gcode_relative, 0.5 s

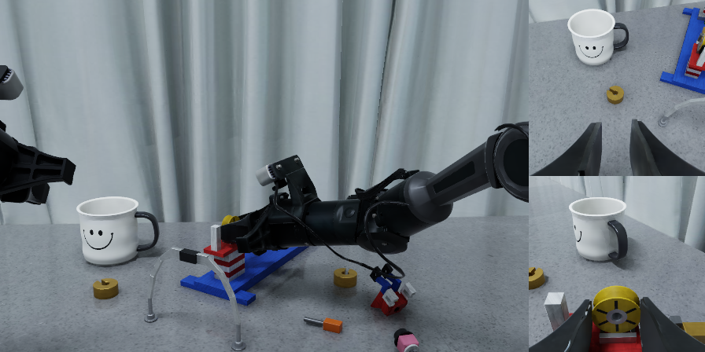R 462 48 88, 55 80 -24, 82 -57 0, 31. L 281 260 200, 81 -15 -57, -19 -98 0, 20. Camera -287 31 369, 96 -3 -27, -3 -100 0

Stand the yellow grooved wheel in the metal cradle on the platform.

T1 G91 G1 X-1.3 Y-0.5 Z-2.1 A2.1 B-1.0 C0.1 S19.9
T2 G91 G1 X0.0 Y0.0 Z0.0 A0.0 B0.0 C0.0 S20.2
